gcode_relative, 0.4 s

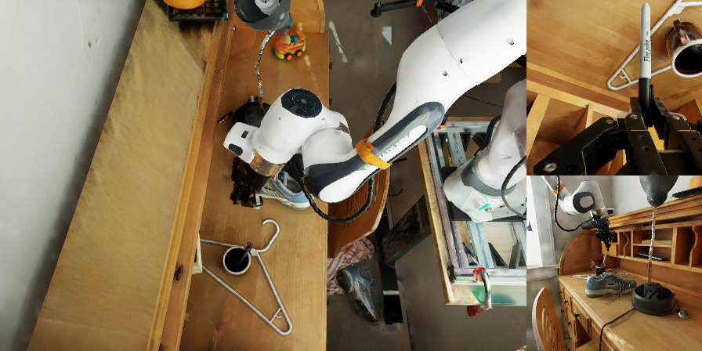R 661 109 237, 40 13 -91, -37 93 -3, 13. Camera 574 453 1052, 3 -44 -90, -100 -3 -2

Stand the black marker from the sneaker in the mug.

G91 G1 X26.2 Y86.4 Z-7.3 A2.9 B-10.3 C6.9 S0.1
